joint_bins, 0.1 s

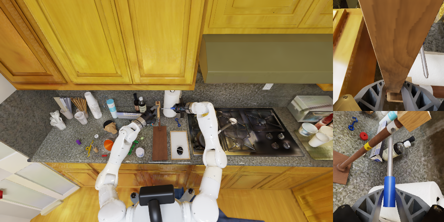R joints -7 -62 52 -52 -9 -6 74, 691 -132 289, 57 60 -56, 70 0 71, 14. L joints 39 -63 -60 -92 36 -8 -32, 659 -8 345, 74 -67 1, 2 0 -100, 17. Camera -87 -37 1111, 67 -4 -74, -6 -100 -1

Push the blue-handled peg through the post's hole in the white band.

129 128 128 128 128 128 128 0 128 128 128 128 128 128 128 0
